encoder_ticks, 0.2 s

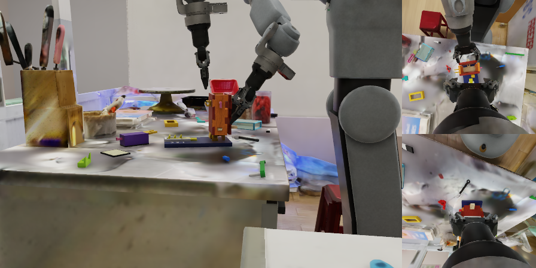R joints -151 -68 75 129 -54 -21 -61, 369 -42 71, 53 17 -83, -30 95 0, 87. L joints 134 80 -82 -85 -26 -22 63, 433 -20 173, -13 -3 -99, -13 99 -2, 100. Camera 256 1110 236, 17 -97 -18, -99 -17 0
328,1277,2901,3512,1437,1804,1350,87,3574,2956,1115,1081,1747,1802,2761,100

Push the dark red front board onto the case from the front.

328,1277,2901,3512,1436,1804,1349,46,3624,2956,1094,1176,1668,1775,2836,101
